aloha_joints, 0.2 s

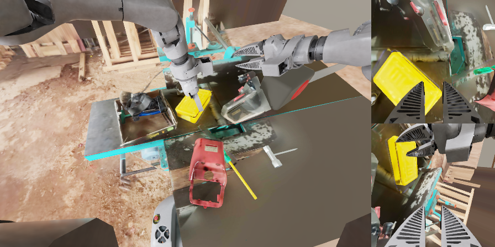R joints -48 -61 7 -116 -25 27 46, 606 -185 276, 68 56 -48, 23 45 86, 37. L joints -48 26 108 -92 -75 56 -25, 526 -36 104, 5 -30 -95, -98 -21 2, 45. Base. Head 0 54. Camera 58 26 599, 59 0 -80, -2 -100 -2
[-0.846, 0.446, 1.878, -1.599, -1.301, 0.969, -0.429, 0.37, -0.841, -1.059, 0.123, -2.021, -0.444, 0.468, 0.807, 0.31, 0.000, 0.000, 0.000, 0.000, 0.951]

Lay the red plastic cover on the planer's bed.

[-0.869, 0.449, 1.869, -1.651, -1.331, 1.012, -0.405, 0.38, -0.841, -1.059, 0.123, -2.021, -0.444, 0.468, 0.807, 0.31, 0.000, 0.000, 0.000, 0.000, 0.949]
